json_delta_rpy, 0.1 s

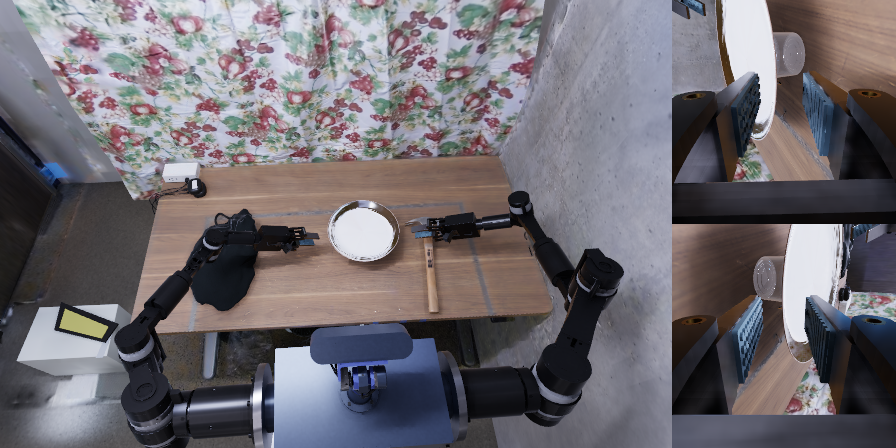R 599 -283 143, 21 85 -48, 11 47 88, 28. L 598 90 137, 21 -84 -49, -11 48 -87, 29. Camera -138 44 1384, 54 -3 -84, -6 -100 -1

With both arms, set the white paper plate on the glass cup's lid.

{"done": true}
